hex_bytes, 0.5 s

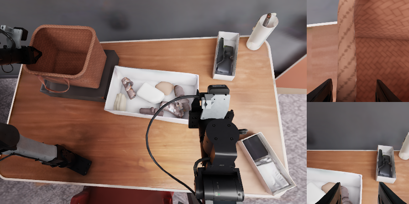R 77 498 159, 1 37 93, 100 0 -1, 41. L -596 629 415, 2 82 57, 99 7 -13, 47. Camera 868, -13 95 27, 99 13 0

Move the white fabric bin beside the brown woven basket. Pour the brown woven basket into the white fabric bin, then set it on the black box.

7FA80280E7F67FC80B94C8857ED3F47FC7E77FA7F0
